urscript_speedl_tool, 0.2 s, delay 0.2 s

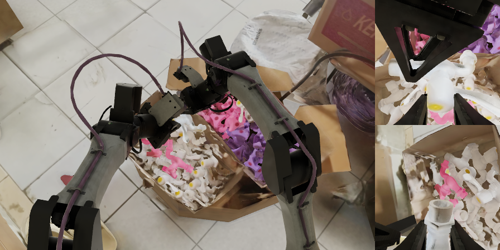R -8 804 415, -62 78 -8, 62 55 56, 21. L -30 786 365, 61 68 40, 58 -4 -81, 23. Camera 1299, 1 91 42, 100 -1 0

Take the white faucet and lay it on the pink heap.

speedl(in_tool([0.001, -0.008, -0.007, 0.03, 0.01, -0.11]), a=5) # right
rq_move(255) # right
speedl(in_tool([0.009, -0.003, -0.001, -0.01, 0.05, 0.00]), a=5) # left
rq_move(146) # left
